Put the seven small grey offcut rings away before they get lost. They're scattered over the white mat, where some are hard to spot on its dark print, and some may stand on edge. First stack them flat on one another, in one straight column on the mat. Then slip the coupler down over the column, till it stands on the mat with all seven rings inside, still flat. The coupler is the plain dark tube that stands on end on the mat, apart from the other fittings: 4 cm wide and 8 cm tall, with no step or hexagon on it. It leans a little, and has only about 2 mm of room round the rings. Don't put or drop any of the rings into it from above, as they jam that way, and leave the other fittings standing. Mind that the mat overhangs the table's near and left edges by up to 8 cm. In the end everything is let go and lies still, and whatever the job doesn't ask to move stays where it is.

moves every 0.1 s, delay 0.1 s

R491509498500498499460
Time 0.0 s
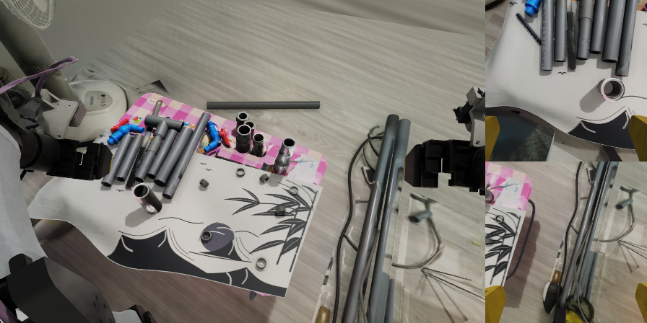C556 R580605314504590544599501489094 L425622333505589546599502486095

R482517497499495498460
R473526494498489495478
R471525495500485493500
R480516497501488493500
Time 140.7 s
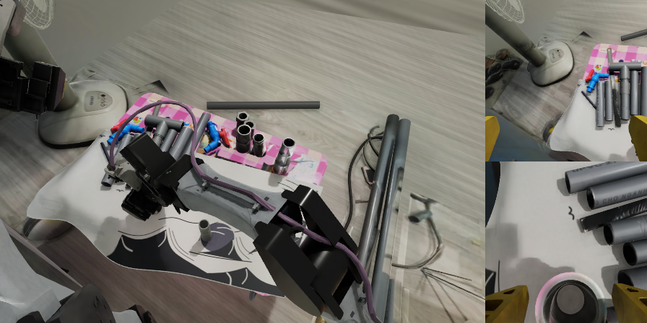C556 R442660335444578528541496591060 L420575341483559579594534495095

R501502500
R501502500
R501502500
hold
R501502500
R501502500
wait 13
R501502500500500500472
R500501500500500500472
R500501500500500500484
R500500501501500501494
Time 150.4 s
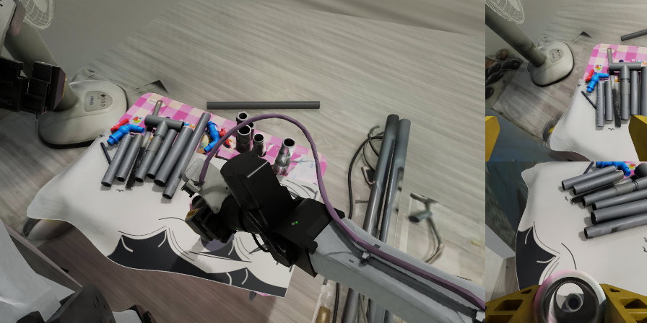C556 R479633314430560539550502586039 L420575341483559579594534495095

R501504500
R502505499
R502505499
R502504499
R502504499
R502504500
R502504500
R502504500
R502504500
R502504500
R502504500
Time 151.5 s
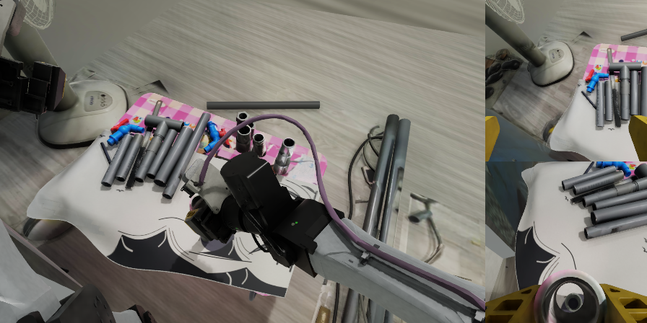C556 R479634314430560539550502587039 L420575341483559579594534495095

R501503500
hold
hold
hold
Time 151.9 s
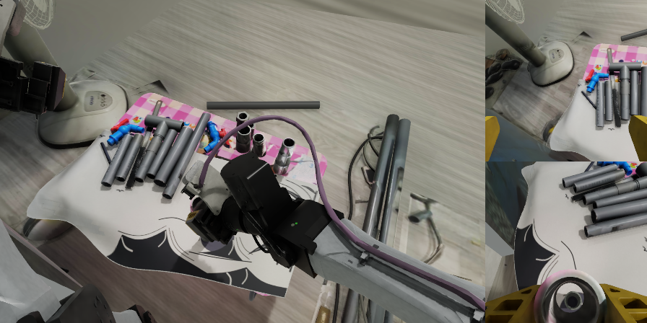C556 R480634314430560539549501587039 L420575341483559579594534495095

R501502501
R501503501
R501506501501499499500
R500508501
R500507501502499499500
R500506501
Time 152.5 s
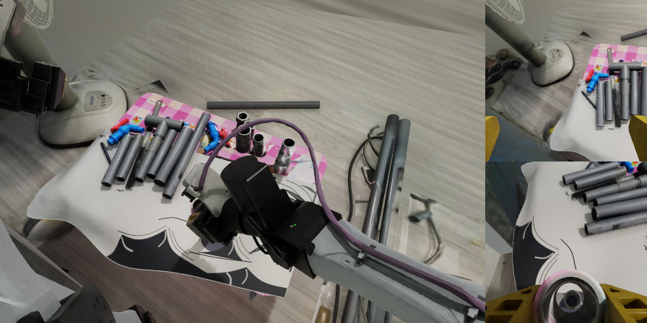C556 R480636314431561539548500587039 L420575341483559579594534495095

R500504501502499500500
R500503501
R500502501
hold
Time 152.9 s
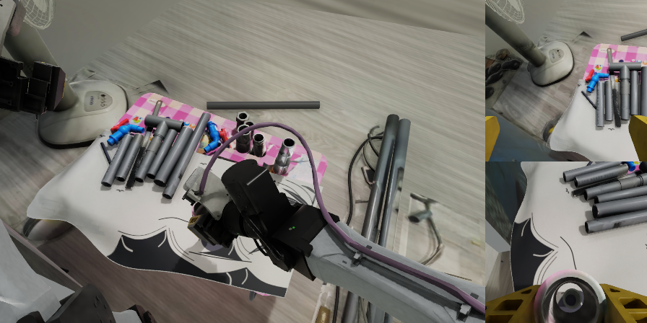C556 R480638314431561539548498588039 L420575341483559579594534495095

hold
hold
hold
hold
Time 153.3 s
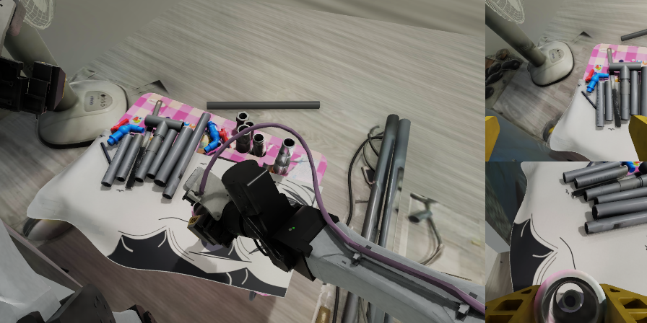C556 R480638314430560539547498588039 L420575341483559579594534495095

hold
R500501500501499499500
R501501500502498498500
R501503500502497497500
R501504500502497497500
R501507500501498497500
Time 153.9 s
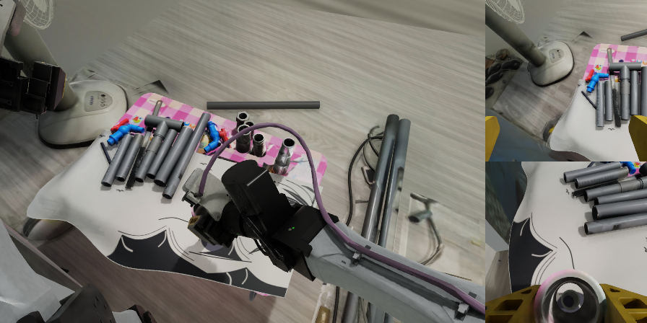C556 R480639314431561539546496589039 L420575341483559579594534495095

R500508500499499497500
R500509501
R500509501
R500508501498500498500
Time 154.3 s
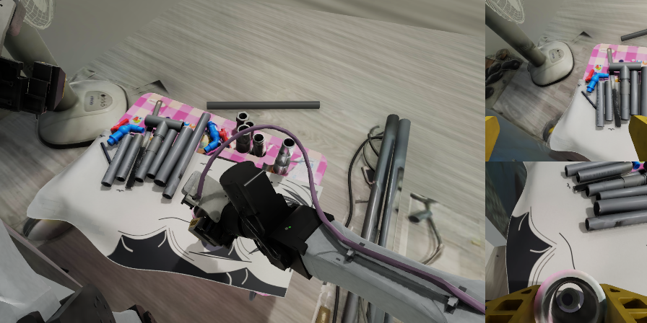C556 R479641314432563538544495589039 L420575341483559579594534495095

R500508501
R500508501498500498500
R500507501
R499507502499500498500
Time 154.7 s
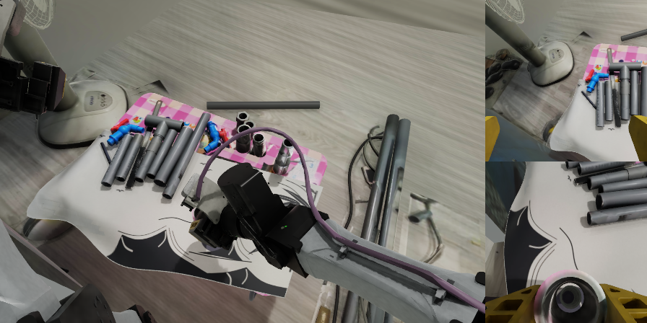C556 R479644314433565536544495590039 L420575341483559579594534495095

R499507502
R499508502498500498500
R499506502
R499506502
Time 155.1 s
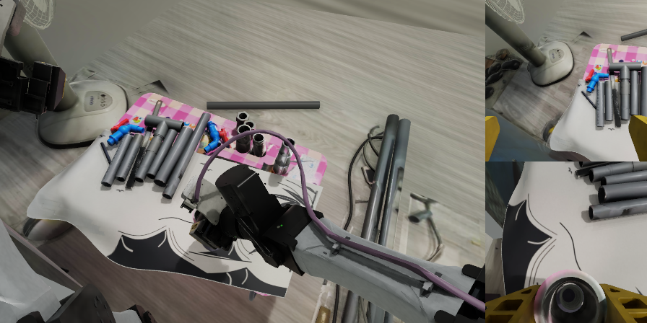C556 R479647314434567535544496590039 L420575341483559579594534495095

R499505502499500499500
R499506502
R499507501498500499500
R499507501
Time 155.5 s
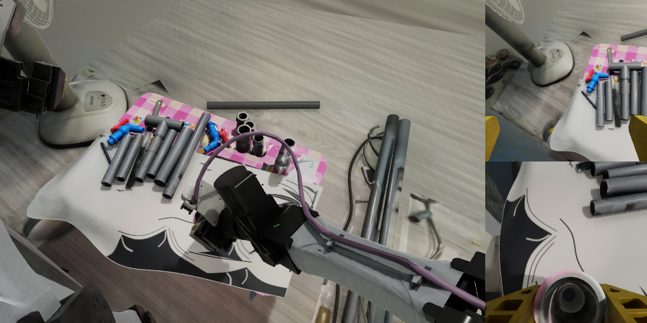C556 R479650315435568534544497590039 L420575341483559579594534495095

R499507501498500499500
R499507502
R499508502498500499500
R499507502
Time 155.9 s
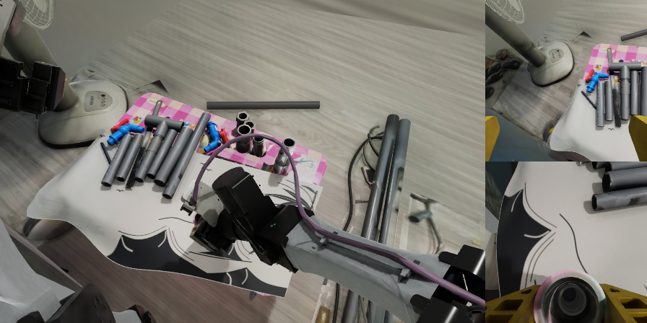C556 R479653315436569533544497590039 L420575341483559579594534495095

R499507501499500499500
R500509500
R500511500497500498500
R500510501498500498500
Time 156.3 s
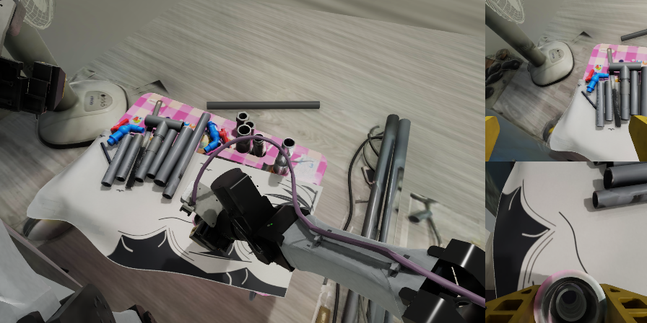C556 R478655315437570533544498590039 L420575341483559579594534495095

R500509501
R500508501498500499500
R499507502
R500507501
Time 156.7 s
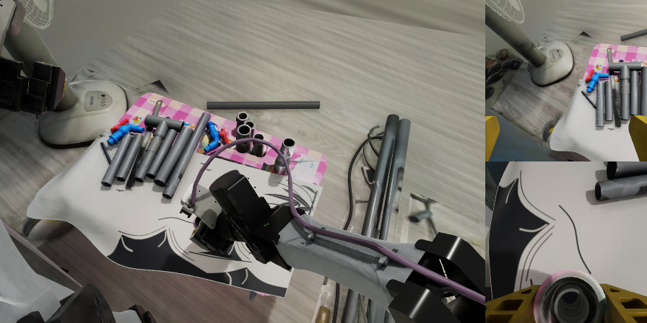C556 R478658315438572531544498590039 L420575341483559579594534495095

R499505500499500499500
hold
hold
hold
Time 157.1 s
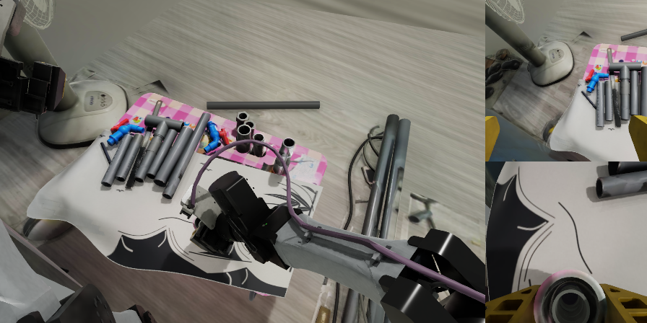C556 R478659316438572531544499590039 L420575341483559579594534495095

hold
R497497502
R493494503500500498500
R493494503500500496500
R493494503500500495500
R497498501499500494500
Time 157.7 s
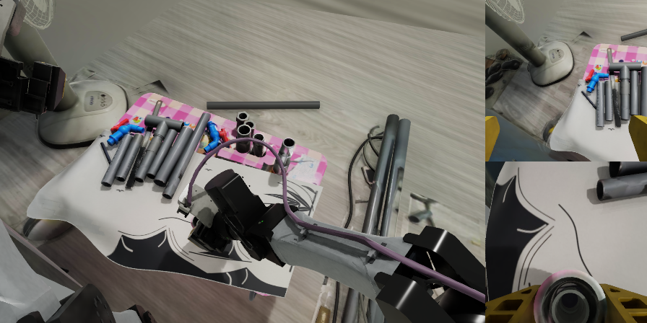C556 R477659316439573531543498590039 L420575341483559579594534495095

R501502500499501493500
R503505499498501493500
R504505498498501494500
R502502499499501496500
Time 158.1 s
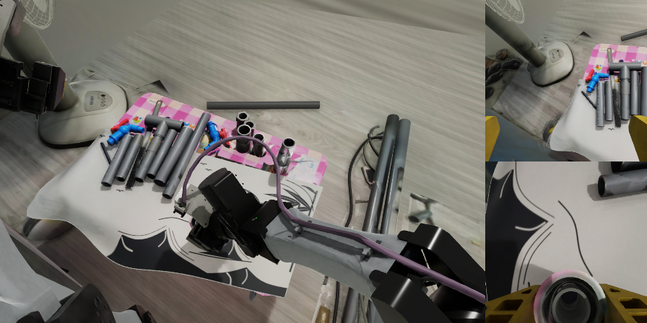C556 R477660316443576530543497590039 L420575341483559579594534495095

R501500500500500497500
hold
hold
R501500500500500497516
R501500500499501497516
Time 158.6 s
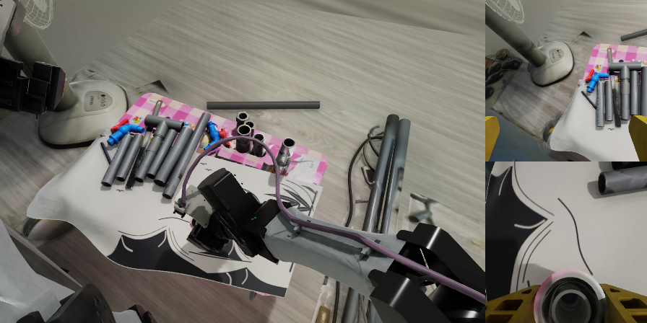C556 R477660316444577530543497590041 L420575341483559579594534495095

R501499499499501498512
hold
hold
R499498500
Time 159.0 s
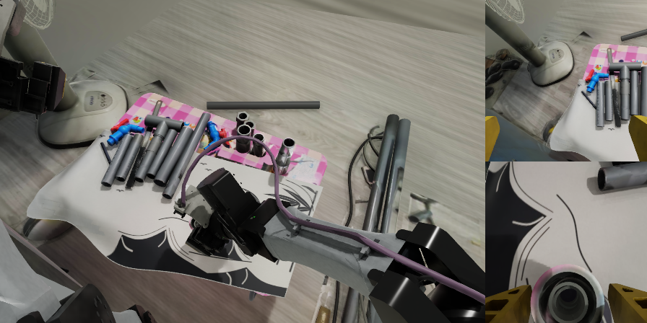C556 R477661316445578530544497590055 L420575341483559579594534495095

R500485499500500500506
R501471499500500500506
R509459494
R518449489
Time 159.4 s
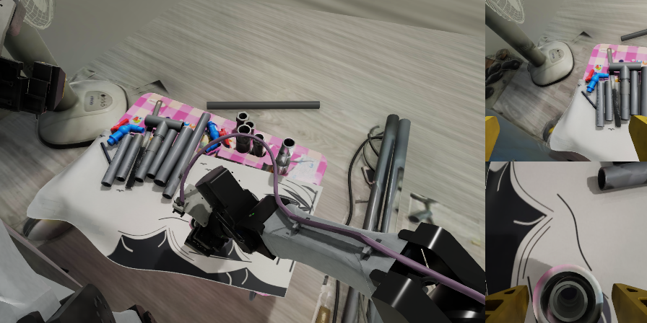C556 R477659316446579529544497590060 L420575341483559579594534495095

R524453485
R527463485
R524478487
R521489489
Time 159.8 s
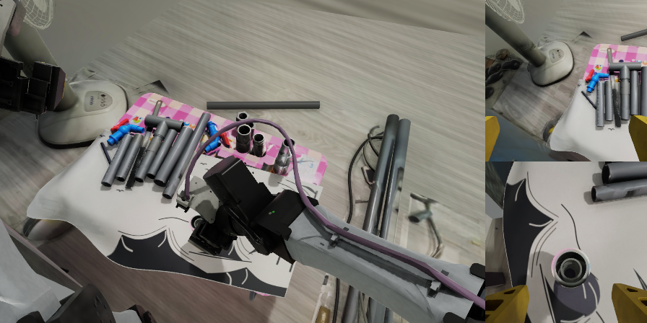C556 R482645312445577531543495590060 L420575341483559579594534495095

R517494489
R513498490
R512498491
R512497491
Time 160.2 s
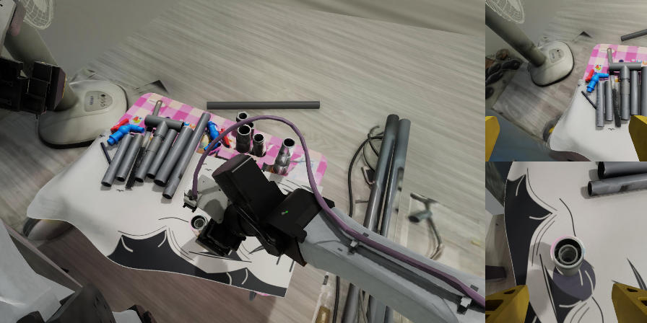C556 R485643311446578531544495590060 L420575341483559579594534495095

R512497492
R512496491
R512496492
R510497492
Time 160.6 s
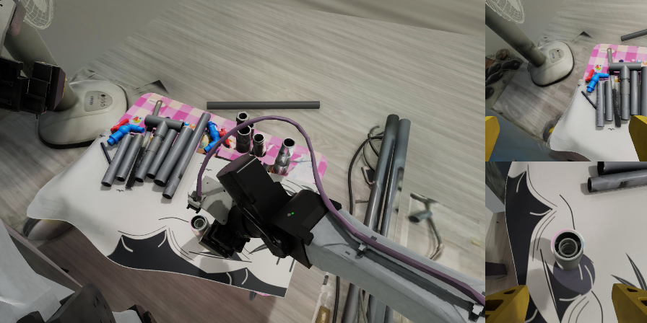C556 R487642310446578531544495590060 L420575341483559579594534495095

R508498494
R506499494
R506500495
R506500495
R506499495
R506499495
R506499495
R506499495
R506499495
R506499495
R505499495
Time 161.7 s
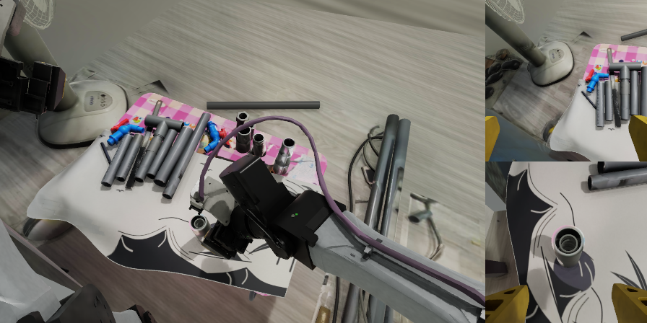C556 R488642309446579530543495590060 L420575341483559579594534495095

R504499496
R502499498
R501500498
R502500499
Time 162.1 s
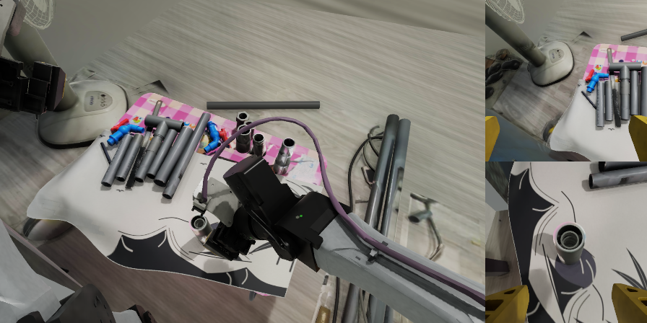C556 R489641309445578530543496590060 L420575341483559579594534495095

R502500498
R502500499
R501500499
hold
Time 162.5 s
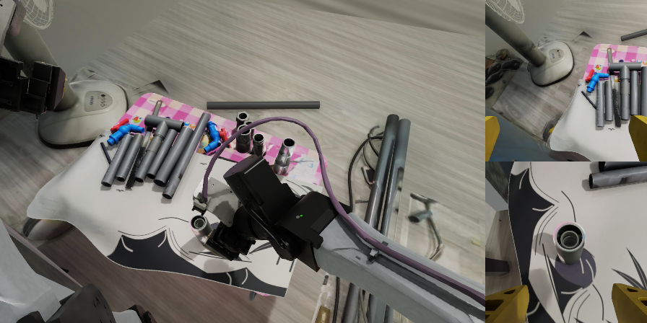C556 R489641309445578530543496590060 L420575341483559579594534495095

hold
hold
hold
hold
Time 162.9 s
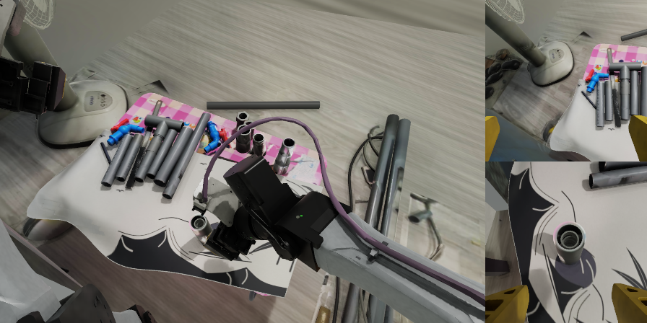C556 R489641309445578530543496590060 L420575341483559579594534495095

hold
hold
hold
hold
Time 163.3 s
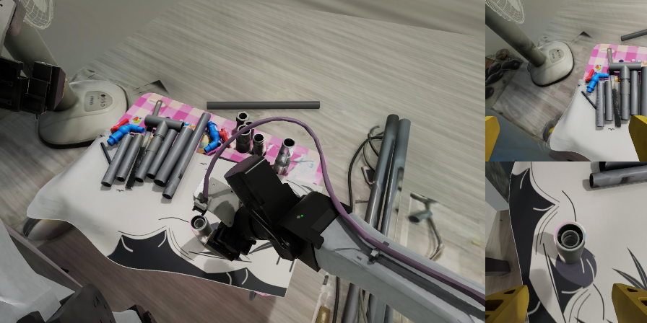C556 R489641309445578529543497590060 L420575341483559579594534495095

done
